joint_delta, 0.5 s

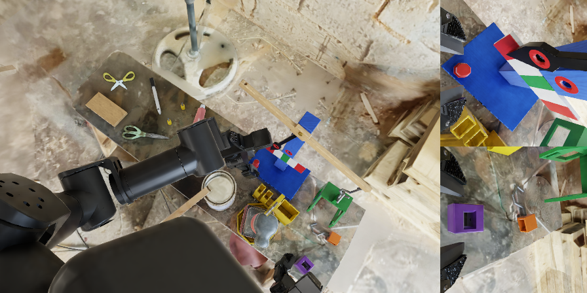R joints 27 -18 26 -96 -31 5 -38, 273 -207 27, 68 -17 -71, -24 -97 1, 64. L joints -15 19 -31 -93 -6 57 -32, 451 98 86, 34 -36 -87, -73 -69 0, 43. Camera 148 18 995, 29 21 -93, 58 -81 0

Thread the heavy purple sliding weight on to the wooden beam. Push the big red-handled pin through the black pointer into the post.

R474485523524475483491499 L492492495529501483506499
